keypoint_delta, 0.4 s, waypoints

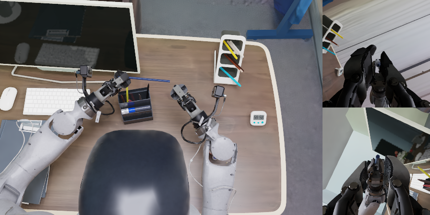R 48 910 422, -59 -28 75, 5 92 39, 24. L -123 899 460, 77 -24 59, 0 -92 -38, 6. Camera 1263, 0 93 36, 100 0 0

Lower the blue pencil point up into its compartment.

R518510489454546478488539494 L489448516525588487509572487
